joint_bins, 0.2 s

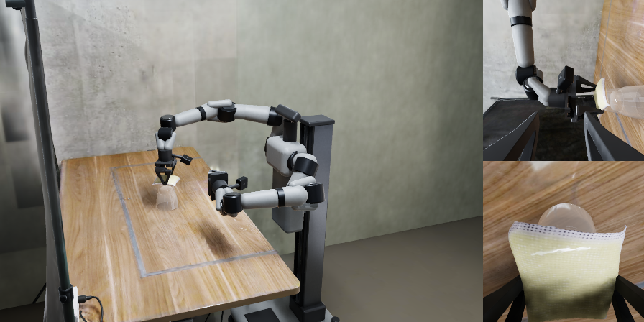R joints -100 19 -86 -47 15 -47 -82, 556 -82 125, 0 0 -100, 43 91 0, 69. L joints 56 125 78 -96 10 -78 16, 428 150 207, 0 -100 7, -1 -7 -100, 40. Torso joints 515. Base. Camera 888 1672 849, -33 -88 -34, -93 36 0

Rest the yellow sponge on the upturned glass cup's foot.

128 128 128 128 128 128 128 187 128 128 128 128 128 128 128 115 128 128 128 128
